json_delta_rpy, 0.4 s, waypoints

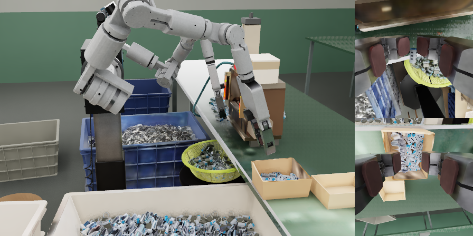R 594 -517 174, 34 8 -94, 0 100 8, 51. L 585 82 83, 22 -18 -96, -22 -97 13, 17. Camera 84 -1769 769, 13 93 -34, 99 -14 0

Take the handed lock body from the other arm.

{"right": {"position": {"x": -0.2, "y": -0.6, "z": -0.7}, "rotation": {"roll": 0.2, "pitch": 0.2, "yaw": -0.1}, "grip": 0.51}, "left": {"position": {"x": 0.9, "y": -8.2, "z": 2.0}, "rotation": {"roll": -0.7, "pitch": 0.0, "yaw": 0.6}}}
